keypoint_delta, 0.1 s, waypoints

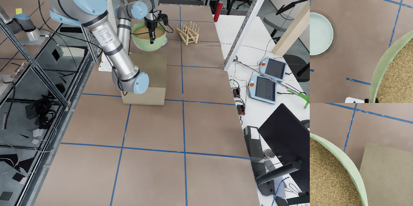R -16 665 987, -1 100 5, 19 5 -98, 8. L -63 669 1234, 0 100 -4, 19 -4 -98, 10. Camera 996, 1 82 57, 100 -1 0

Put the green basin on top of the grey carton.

R484499443504501494499501509 L510497443498501509503500489
